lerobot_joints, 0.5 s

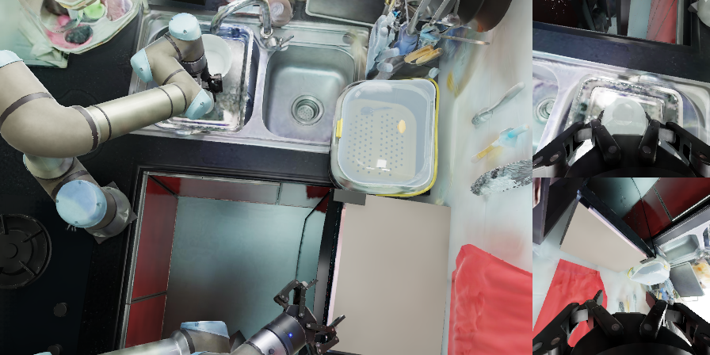R joints 64 -145 136 -136 -69 -15, 372 -233 597, 84 -1 -54, 0 100 -1, 87. L joints 96 -76 120 -125 -103 -52, 431 425 221, -14 -24 -96, -87 50 0, 73. Camera 305 -102 1660, 10 15 -98, 82 -57 0
{"right_j1.pos": 63.7, "right_j2.pos": -144.6, "right_j3.pos": 135.7, "right_j4.pos": -136.3, "right_j5.pos": -69.0, "right_j6.pos": -14.9, "right_grip.pos": 99, "left_j1.pos": 96.0, "left_j2.pos": -76.2, "left_j3.pos": 119.5, "left_j4.pos": -124.7, "left_j5.pos": -103.1, "left_j6.pos": -52.1, "left_grip.pos": 83}

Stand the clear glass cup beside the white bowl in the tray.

{"right_j1.pos": 63.7, "right_j2.pos": -144.6, "right_j3.pos": 135.7, "right_j4.pos": -136.3, "right_j5.pos": -69.0, "right_j6.pos": -14.9, "right_grip.pos": 100, "left_j1.pos": 96.1, "left_j2.pos": -75.3, "left_j3.pos": 120.0, "left_j4.pos": -125.8, "left_j5.pos": -103.3, "left_j6.pos": -52.5, "left_grip.pos": 37}
